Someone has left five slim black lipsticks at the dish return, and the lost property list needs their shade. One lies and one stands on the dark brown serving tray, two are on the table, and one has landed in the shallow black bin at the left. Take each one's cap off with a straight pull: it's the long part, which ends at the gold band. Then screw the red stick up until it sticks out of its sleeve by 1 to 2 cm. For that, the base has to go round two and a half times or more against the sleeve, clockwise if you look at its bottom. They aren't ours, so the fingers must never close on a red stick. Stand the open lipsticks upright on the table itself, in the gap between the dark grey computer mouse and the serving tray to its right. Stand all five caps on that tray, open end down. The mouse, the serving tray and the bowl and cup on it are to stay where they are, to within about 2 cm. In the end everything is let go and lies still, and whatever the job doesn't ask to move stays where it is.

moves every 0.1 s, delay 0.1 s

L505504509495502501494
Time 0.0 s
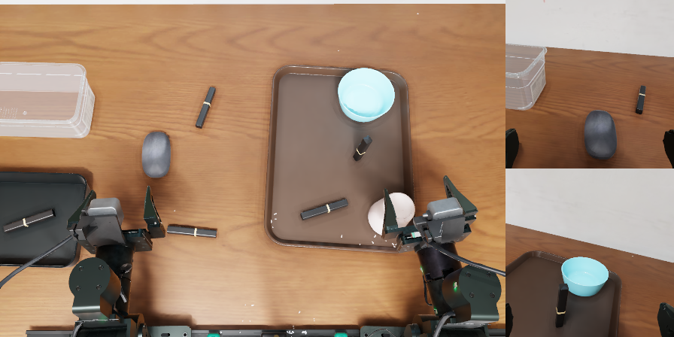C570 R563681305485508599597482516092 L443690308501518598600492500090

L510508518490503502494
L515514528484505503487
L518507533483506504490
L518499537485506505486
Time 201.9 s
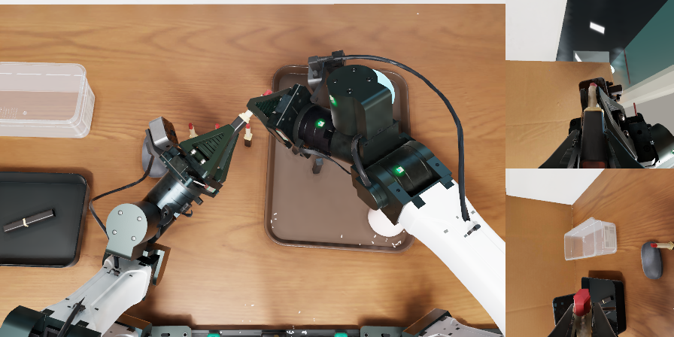C570 R498650328425542551546589494009 L494655319568466565469406483014

L501501499546480544490
L501501499552477550490
L501501499555476553490
L501501500557475554490
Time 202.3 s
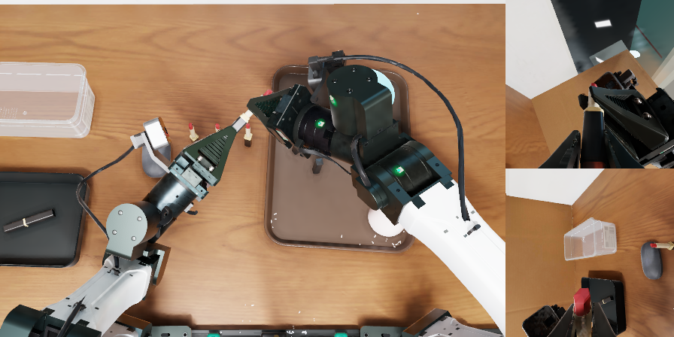C570 R498650328425542551546589493009 L494656320570467563517421440014

L501501500557475555490
L501501500557474555490
L500501500558474555490
L500501500558474555490
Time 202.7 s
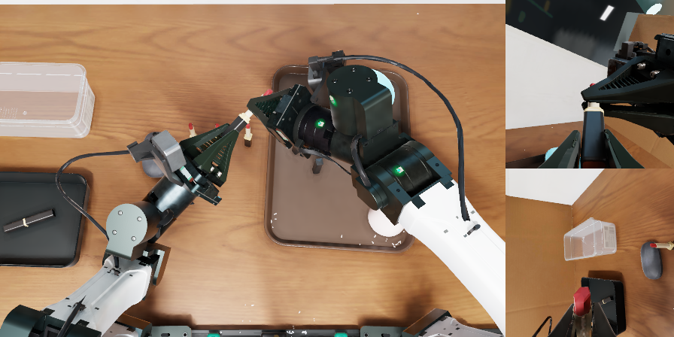C570 R498650328425542551546589493009 L493656321572470563564493423014

L500501500558474555490
L500501500557474555490
L500501500557474555490
L500501500557474555490
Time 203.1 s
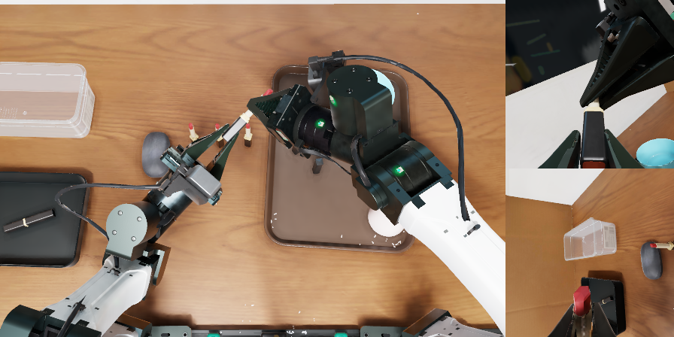C570 R498650328425542551546589493009 L492656322572472564566557451014

L500501500558474555490
L500500500557474555490
L500501500544480542505
L500500500531486529500
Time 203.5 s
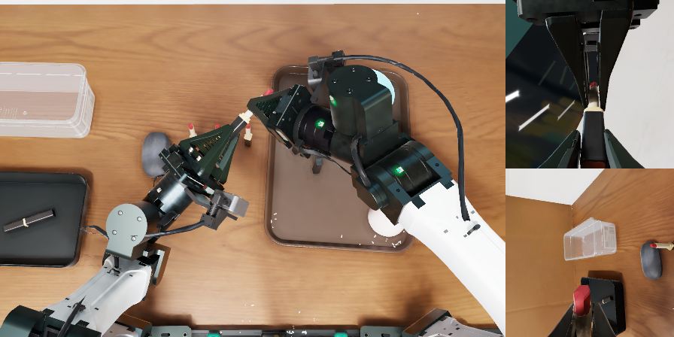C570 R498650328425542551546589494009 L491654322570474566530595507014

R501498501 L500501500517492517532
R502498502 L500501500509496509532
R507496507 L500500500504498504518
R512494512
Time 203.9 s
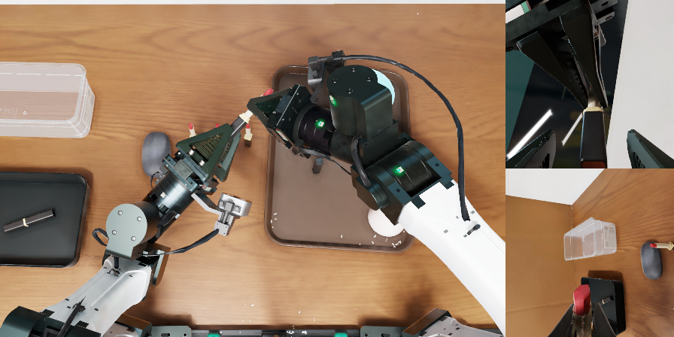C570 R498650328425542551546589493009 L491654322570474566515596522045

R514494515503498499500
R511494516506495497500
R502506512511491494500 L489505498493497502500
R494517509515489491500 L478510495487495503500
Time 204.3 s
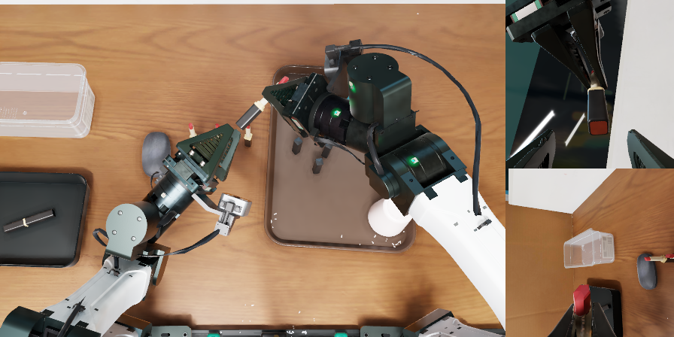C570 R504648333426541554547588498009 L491656322570478568513598518045

R489528504516488489500 L466507489485493503500
R489540501514489486500 L462507486484492502500
R491536500508492488500 L476504488489496501500
R490534499509492489500 L478504487489497500500
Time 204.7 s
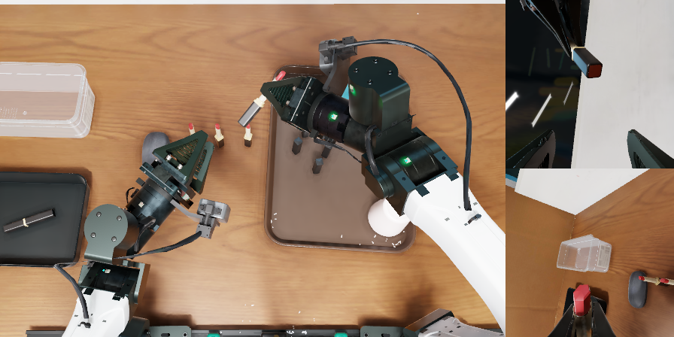C570 R502652334425537555554582518009 L478660319561495579507600501045

R489533500512491489500 L474511489483496501500
R488539500513491487500 L467505487483495502500
R487543500513491485500 L467493487486495502500
R487543500514491485500 L469491486487496503495
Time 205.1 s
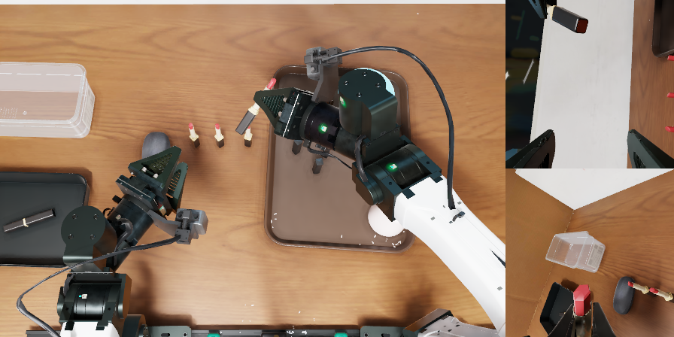C570 R499658333423534554558574535009 L466671316551520583506596473045

R488542500515491485500 L470493486487497504495
R489543500515492485500 L470495487487498505500
R490543500515492485500 L470495488487499506500
R490543500515492485500 L470497490487499506500
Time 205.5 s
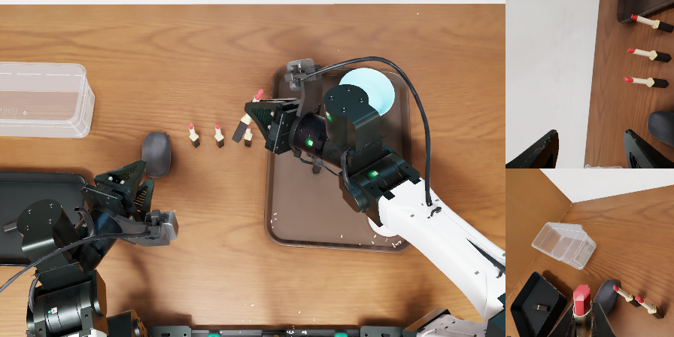C570 R496666333422532554561559553009 L452675311541544580509585449041

R490543500515492485500 L470497491488499507500
R489543499515492485500 L471499494488498505500
R489543498515492485500 L471500497488497503500
R490543498515492484500 L471504500487495501500
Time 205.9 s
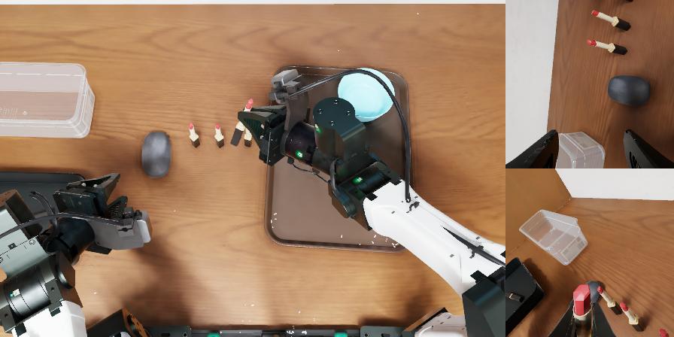C570 R493674333421529554561541568009 L441680306535562570512571431041

R490544498515492484500 L470507502486493500500
R490543498515492485500 L468510502484491500500
R490544497515492485500 L466513502482490500500
R491545496513492485500 L463514502482490502500
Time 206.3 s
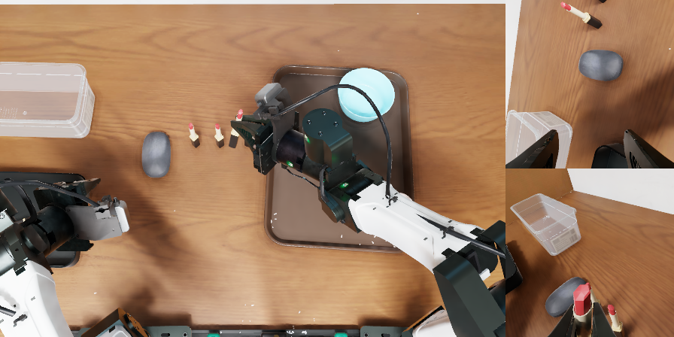C570 R490682333420528553559520578009 L432687306531576558520554418041

R492545496513492486500 L461516502481490503500
R494547496510494488500 L460518501481491505500
R495550496506495490500 L459519500481492506500
R497553495502497492500 L458519499481493508500
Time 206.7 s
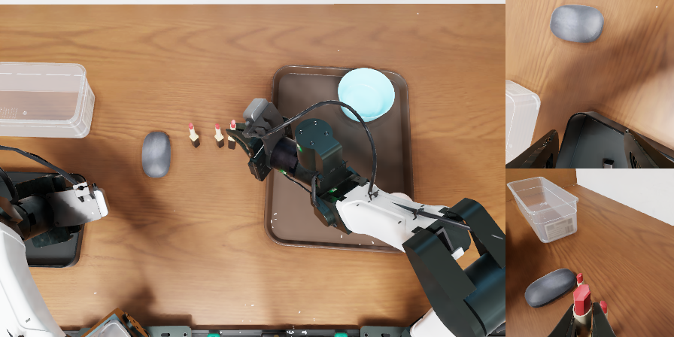C570 R488691333419527553555503583009 L420695306524588541527535410041

R498553495500498493500 L458519499481494509500
R499551494497498494500 L458519499481495510500
R500547494496499495500 L458519498481495510500
R500536494497499496500 L469512498487496507500
